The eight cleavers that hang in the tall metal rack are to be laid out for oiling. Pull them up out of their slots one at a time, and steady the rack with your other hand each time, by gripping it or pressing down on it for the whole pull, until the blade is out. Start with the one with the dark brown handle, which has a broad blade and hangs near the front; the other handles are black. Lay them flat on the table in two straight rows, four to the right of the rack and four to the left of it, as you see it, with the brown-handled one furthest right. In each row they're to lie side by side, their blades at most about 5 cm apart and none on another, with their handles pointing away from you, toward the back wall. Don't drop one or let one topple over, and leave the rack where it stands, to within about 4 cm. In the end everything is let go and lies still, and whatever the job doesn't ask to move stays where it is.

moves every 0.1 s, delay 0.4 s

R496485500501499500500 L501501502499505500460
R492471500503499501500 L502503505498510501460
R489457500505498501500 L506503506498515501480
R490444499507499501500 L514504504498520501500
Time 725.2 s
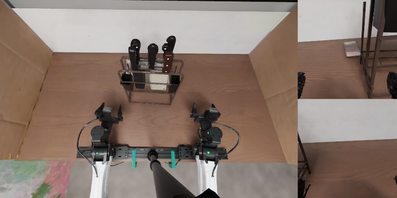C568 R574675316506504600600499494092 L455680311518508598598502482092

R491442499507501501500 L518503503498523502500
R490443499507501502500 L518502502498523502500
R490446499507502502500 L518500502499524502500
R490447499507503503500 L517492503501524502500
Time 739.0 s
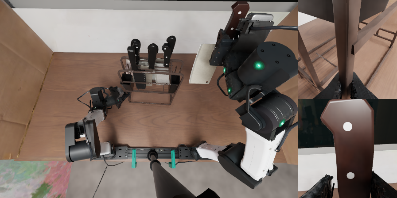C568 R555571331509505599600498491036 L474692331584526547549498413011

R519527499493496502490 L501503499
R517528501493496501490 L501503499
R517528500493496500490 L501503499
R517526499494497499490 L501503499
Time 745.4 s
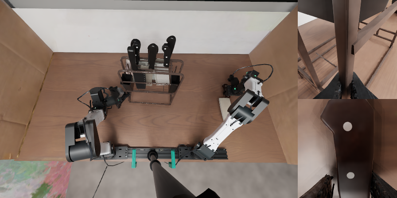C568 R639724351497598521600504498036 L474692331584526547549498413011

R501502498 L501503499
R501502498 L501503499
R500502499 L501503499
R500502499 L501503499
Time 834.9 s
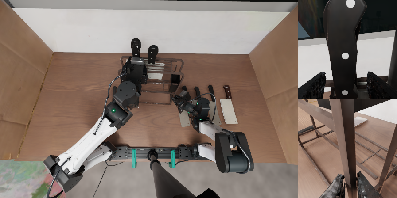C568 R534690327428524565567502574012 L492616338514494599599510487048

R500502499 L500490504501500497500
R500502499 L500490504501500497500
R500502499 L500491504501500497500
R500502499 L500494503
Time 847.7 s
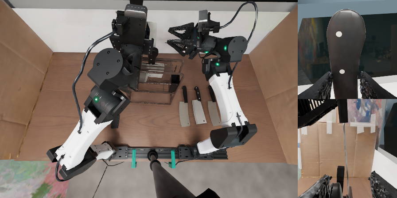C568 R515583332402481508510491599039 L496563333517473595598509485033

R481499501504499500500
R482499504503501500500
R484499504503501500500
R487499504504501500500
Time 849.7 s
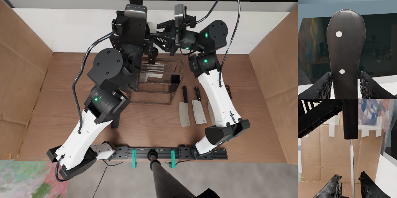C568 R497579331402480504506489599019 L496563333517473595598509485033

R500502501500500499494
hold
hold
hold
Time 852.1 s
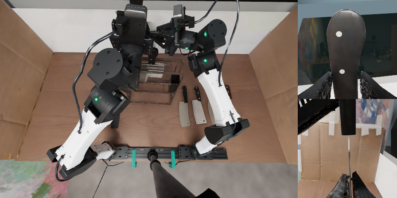C568 R497580332402482504506489599002 L496563333517473595598510485034

R502495501501503501498 L503506504
R502495501501503501498 L504506507500499501500
R502495500502502501498 L504504510
R502495499 L505505513502498501500
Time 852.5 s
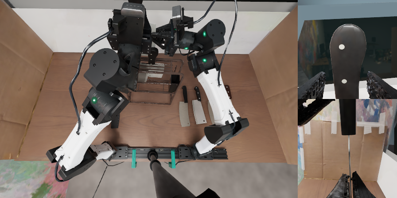C568 R497582332401483502503489599002 L495561332517471594599508485048

R502495499 L506508515
R501495498 L508511518499499503500
R501496498 L511514520498499504500
R501498499 L512514518498500504500
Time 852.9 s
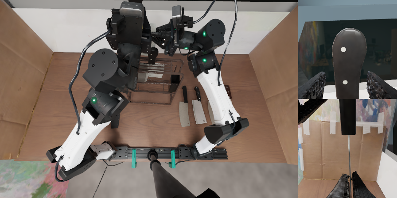C568 R497582332402483503505490599002 L495560332516469594599507485048

R501499497 L512513516498500504500
R501499496 L511513515498500504500
R500499496 L511513514498500504500
R500499496 L511513514497500504500
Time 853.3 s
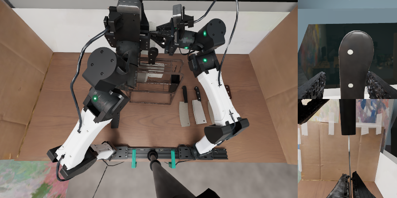C568 R497581333402482504506490599002 L494559333514467593599506487048

R500499496 L511513514497500504500
R500500496 L510513513497500504500
R498500494 L508512511498499503500
R497500493 L505509508498499503500
R497500493 L505510508498499503500
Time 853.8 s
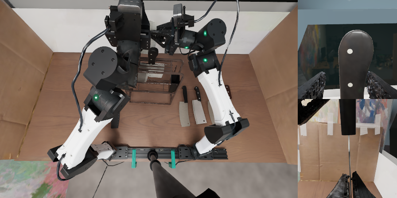C568 R497580333402482505507490599002 L494559334515467593599506487048

R497500493 L505510507498499503494
R497500493 L505509507498499503494
R497500493 L504509507497499502500
R498500493 L502509507497499502500
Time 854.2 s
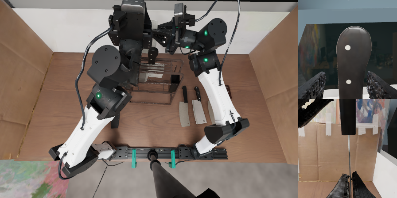C568 R498580334402481507509491599002 L495560335515467593599507486048

R498500493 L502508506497499502500
R498500493 L502508506497499501500
R498500493 L502508506497499501460
R498500493 L502508506497499501460
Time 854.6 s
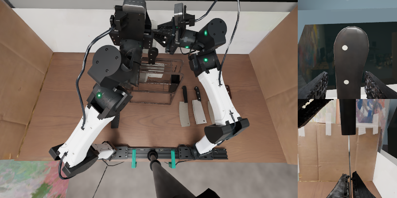C568 R498580334402481507509491599002 L496560335516467593599508486043

R498499493 L498507506498497500481
R498500492502497499498 L502505504
R498500492502497499498 L502505504
R498500492502497499498 L502505504
R498500492502497499498 L502505504
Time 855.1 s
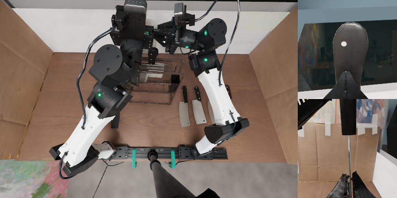C568 R498580335402481508509491599002 L496561336516468593599509486000

R498500492502497499498 L502505504
R498500492502497499498 L502505504
R498500492502497499498 L502505504
R498500492502497499498 L502505504
R498500492502497499498 L502505504
R498500492502497499498 L502505504
R498500492502497499498 L502505504
R498500492502497499498 L501506498499499500540
R498500492502497499498 L501507493499499500540
R497500492502497499498 L499506489499499500540
R497500492502497499498 L501502489500500500525
R498500494 L501500488500501500515
R504497508497505502498 L497492481502501498500
R506497514495507503498 L494487476503502497500
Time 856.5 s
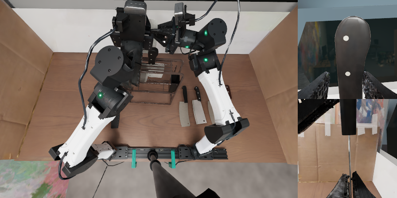C568 R498580335402481507509491599002 L495562336514469594599509488044

R506497514494507503498 L491486474504502497500
R506497514494507503498 L489483471505502496500
R504498512495506502498 L489482472505502495500
R503500510497505502498 L488480475505502495500
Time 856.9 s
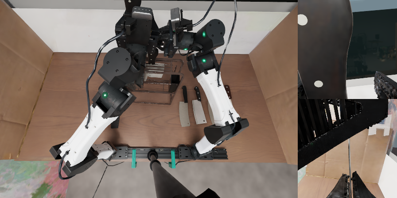C568 R496582329401484497499484599002 L498567337514473595599512489064

R502502509498503501498 L487480477505502495500
R501504507 L487479477505502495500
R500505505 L487479477505502494500
R499506503 L487479477505502494500
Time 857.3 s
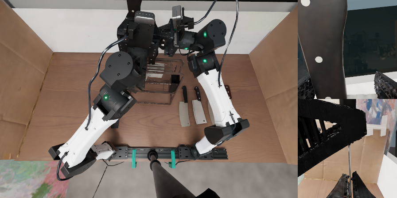C568 R496580330402482501503487599002 L499569336515474596598513488064

R499506502 L486481480505501495500
R499505502 L489486487504501496500
R499503501 L497494495
R499502501 L504502501
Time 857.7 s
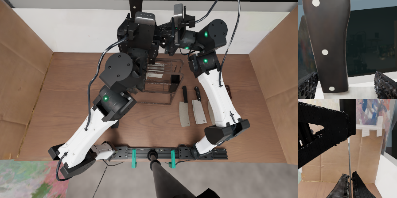C568 R497579331402481503506488599002 L499568334515474595598513488064

R499502500 L506504504
R499502501 L505504504
R499502501 L505503504
R499502500 L505503504
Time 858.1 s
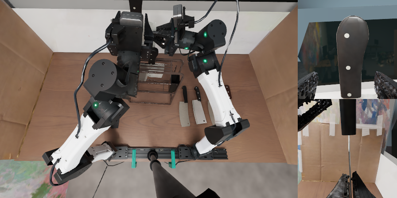C568 R497580332402481504506489599002 L494562329514469594599508488064

R499502500 L504503503
R499502501 L503502502
R499502501
R499502501
R499502501
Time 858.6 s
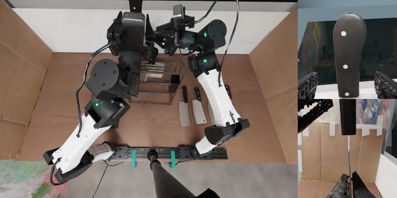C568 R497580331402481503506489599002 L495563330515469594599509488064

R500501501
R500501502
R499502502
R499501502
R500501502
R500501502
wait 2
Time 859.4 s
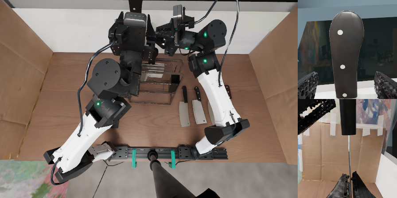C568 R497580331402481503505488599002 L496563330515469594599509487064

hold
hold
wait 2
L500499506500499500492
L500498511500499500492
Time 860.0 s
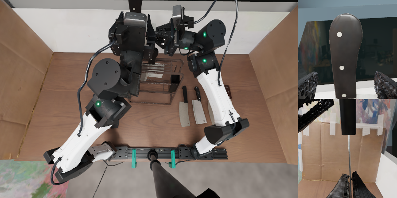C568 R497581332402482503505489599002 L496563330515469594599509487064

L501497513
L496492509
L492487504502500497495
L491486502502501497495
L492487504502501497500
L494489504501500497500
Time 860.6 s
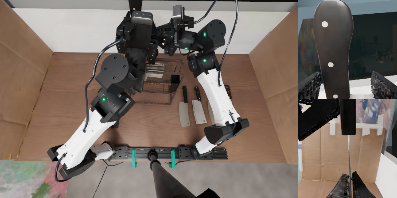C568 R497581332402482503505489599002 L498566334516471594598512487057

L495491504
L494491502
L493491500
R499499498 L493491498
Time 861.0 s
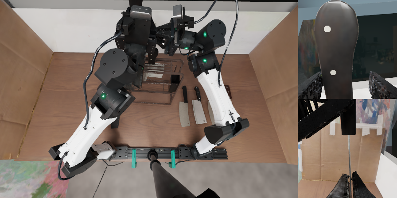C568 R497581332402482503505489599002 L498565336516470594598511487052

L493491497
L493491497
L493491497501500498493
L493493498501500498493
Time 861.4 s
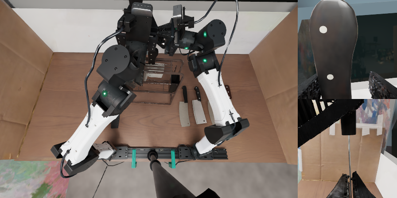C568 R497581332402482503505489599002 L498564338516471594599511487052

L495496499
L498499499
L499499498
L499499499
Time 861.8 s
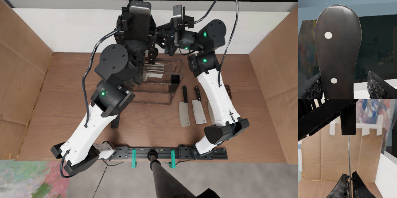C568 R497581332402482503505489599002 L497563337516470594599510487047

L499499498
L499499498
L499499499
L499499499
L499499499
L499499498501500500460
L499499499501500500460
L500499499500500500467
L501499498500500500467
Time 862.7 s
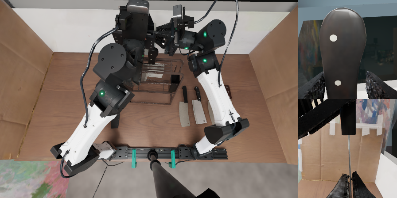C568 R497581332402482503505489599002 L497563337516470594599509487046

L500499498501500500467
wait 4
R500500500500500500528
R500499500500500500528
R500500499500500500517
L498498499
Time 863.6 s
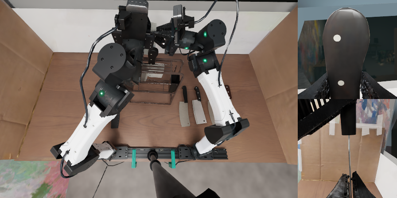C568 R497581332402482503506488599002 L496563338515470594599509487034

L498498499
L498498498
L499498498
L499498499
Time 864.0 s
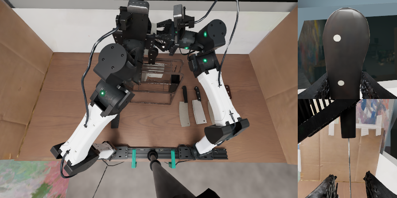C568 R497580332402481504506488599029 L497563338515470594599510488034

R515504499 L499498499
R529507499 L499498499
R536511499497499498500 L498498499
R537519500492500497500 L484498500
R535525500490500497500 L469498501
R535527500489501497500 L459499501
R533532499488504497521 L458499500500503499490
R531536497487507497521 L464502502499505499490
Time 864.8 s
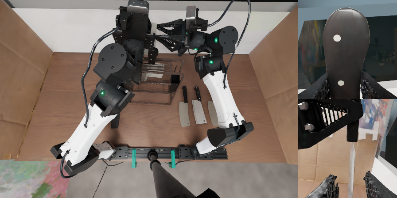C568 R506579330402479505509481598029 L496563338515470594599510488034

R529535494490509497510 L469505506498506500490
R528534493493511497500 L472508509495507500490
R528535494495512497500 L472510509492507500490
R528537496497513497500 L472507507492508499490
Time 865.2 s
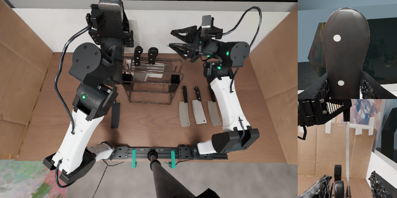C568 R518585329403480511514485598044 L480561337510468594599510493034

R528538498497514497500 L470499501493508497490
R529538499497514497500 L469496499493508497490
R529536500498514498500 L471499502492507497490
R528538500498514498500 L477514508489507497490
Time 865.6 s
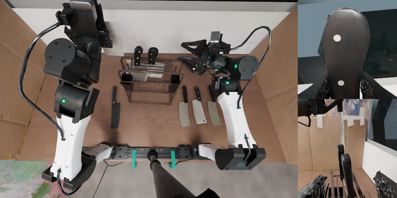C568 R526593324404484524525493597049 L465565339509476597599511493034

R527542500496514498500 L481529513485507497490
R526542500496513497500 L483535514484507498490
R525542500496512497500 L487537512485506498490
R523543500496511497500 L491540510486505498490
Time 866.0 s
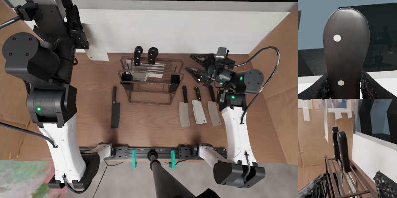C568 R535602321408487538539494592049 L451564336508483598599509493034

R521545500495510497500 L493545509486504499490
R519547500495509496500 L493551509484502499490
R517548500496508496500 L493550506485501500490
R515548500497507495500 L494547503486501500490
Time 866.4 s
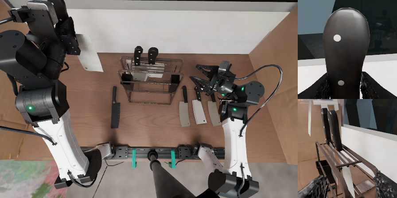C568 R542613319414491551551497586049 L444574337511499599599506489034

R513550500496506496500 L493547501486501500490
R510550500496505495500 L492547502486501501490
R509550500495505496500 L492547502486501501490
R506550500496504495500 L493549503485500500490
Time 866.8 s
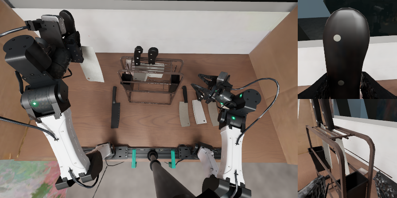C568 R547625317419496559559499581049 L442589339512515598599503487034

R505551500495503495500 L493549502485500500490
R503551500495502495500 L492548502486500500490
R502551500495501495500 L491548501486500501490
R500551499495501496500 L491548500486500501490
